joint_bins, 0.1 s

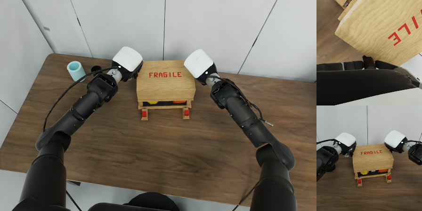R joints -50 -28 40 6 -69 -3 26, 589 -90 150, 33 -1 -94, 54 83 17, 20, tips -54 134 168, -51 171 165, -39 119 98, -57 126 97, -77 128 95. L joints -42 31 -30 -9 66 10 -46, 551 152 151, 17 -11 -98, 80 -57 20, 19, tips 55 135 169, 51 175 162, 41 124 102, 57 127 101, 77 129 98. Camera 37 -9 846, 48 6 -88, 13 -99 0

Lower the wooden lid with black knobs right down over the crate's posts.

129 128 128 128 127 128 127 0 128 128 128 128 128 128 128 128 128 128 128 128 128 128 128 130 127 128 128 129 128 129 0 128 128 128 128 128 128 128 128 128 128 128 128 128 128 128
